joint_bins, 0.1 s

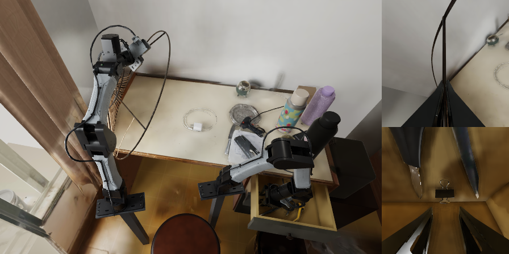R joints -107 124 56 -47 -2 2, -59 -432 -93, 15 40 -90, -94 35 0, 48. L joints -14 103 120 -34 22 45, 484 46 437, 77 -58 -26, -60 -52 -61, 6. Camera -388 -13 969, 62 -11 -78, -17 -98 0

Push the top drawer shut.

121 122 140 115 126 120 127 128 128 128 128 128 128 0
